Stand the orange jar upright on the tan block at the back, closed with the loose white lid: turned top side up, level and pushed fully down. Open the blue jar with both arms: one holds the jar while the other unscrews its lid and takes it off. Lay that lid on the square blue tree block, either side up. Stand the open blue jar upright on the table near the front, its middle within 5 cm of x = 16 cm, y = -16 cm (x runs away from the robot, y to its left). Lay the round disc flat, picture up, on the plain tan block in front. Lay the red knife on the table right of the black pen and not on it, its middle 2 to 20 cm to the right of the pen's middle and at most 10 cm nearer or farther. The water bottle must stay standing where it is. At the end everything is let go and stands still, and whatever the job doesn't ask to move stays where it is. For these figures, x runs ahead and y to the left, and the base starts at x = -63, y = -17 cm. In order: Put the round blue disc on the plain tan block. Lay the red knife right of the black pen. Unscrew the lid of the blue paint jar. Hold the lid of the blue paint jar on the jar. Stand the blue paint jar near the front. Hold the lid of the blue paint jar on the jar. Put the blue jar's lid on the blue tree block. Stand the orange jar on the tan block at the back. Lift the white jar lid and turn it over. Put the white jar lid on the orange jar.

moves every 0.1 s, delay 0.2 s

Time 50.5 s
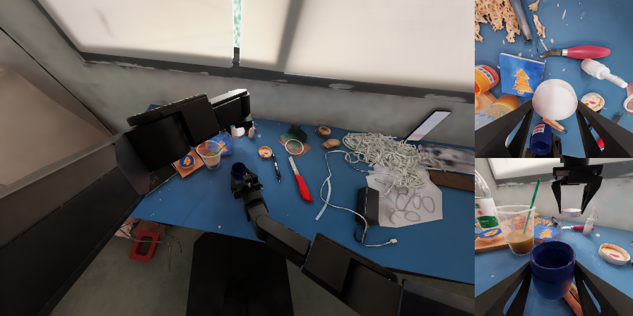C559 R495639308459513590591499542060e575605232 L491632357502600502599498516062e448558302

R484506467499486500490e508498492 L478529485499508501490
R492512478499492500490e502500492 L489525490500504501490
R499516490 L494523493
R501518495 L493523494
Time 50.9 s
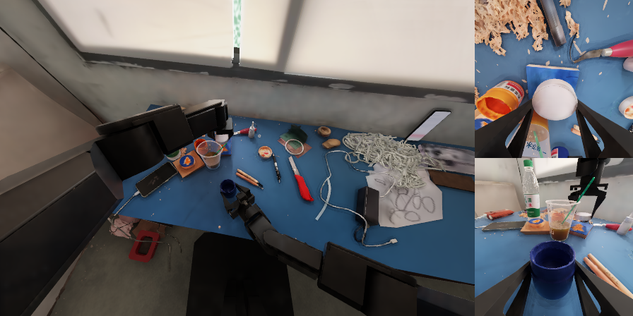C559 R487641294440514578579500561060e581604230 L480640354503600501600497504062e436561299

R501512497 L492518495498498502490
R499506498 L498512494
R497501498 L503507495
R497502497 L503507495
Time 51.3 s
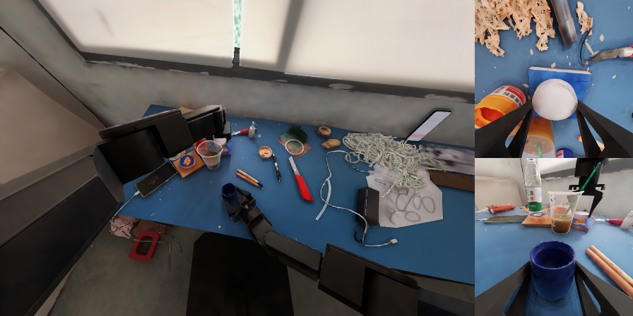C559 R489645294440515578579498561060e581604229 L477644354501600501600499506062e436563299

R497501498 L502507495
R498501498 L501506495
R499501498 L500504497
R500501498
